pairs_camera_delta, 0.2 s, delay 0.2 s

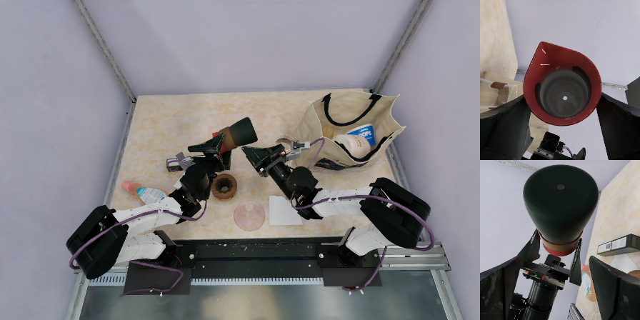R 30 -24 832, -57 -76 31, 17 26 95, 85. L -53 -55 861, 17 -84 52, -26 -55 -80, 75. Camera 942, -4 -51 -86

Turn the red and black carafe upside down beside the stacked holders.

R: position x=-22 y=-31 z=+17 rotation rx=-0.4 ry=+0.6 rz=-0.2 grip=+1 | L: grip=-41
